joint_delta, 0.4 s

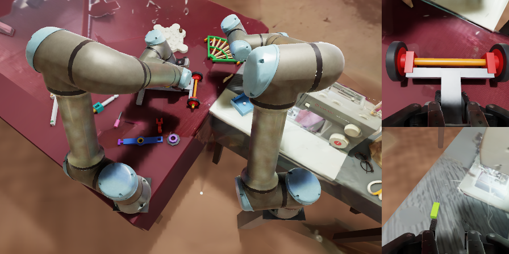R joints 96 -62 96 -117 -124 -77, 590 -253 91, -6 -57 -82, -100 8 2, 35. L joints 66 -68 114 -143 -109 -110, 525 117 40, -4 -34 -94, -100 8 2, 29. Camera -198 44 975, 47 3 -88, 3 -100 -1

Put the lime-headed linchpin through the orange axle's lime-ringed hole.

R491522471526497534501 L500500500500500500471
